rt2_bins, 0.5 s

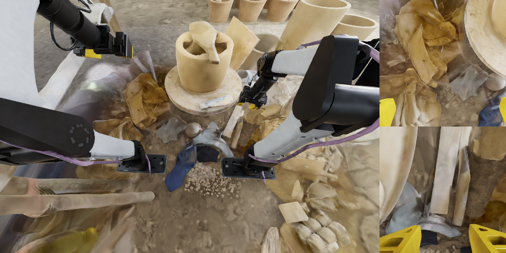R 289 -247 241, 9 7 -99, -28 -96 -9, 43. L 280 270 501, 49 1 -87, 0 -100 -1, 94. Camera -97 -8 737, 46 5 -89, 5 -100 -3

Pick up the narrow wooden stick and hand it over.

0 125 124 95 129 142 123 139 128 128 128 128 128 128 0
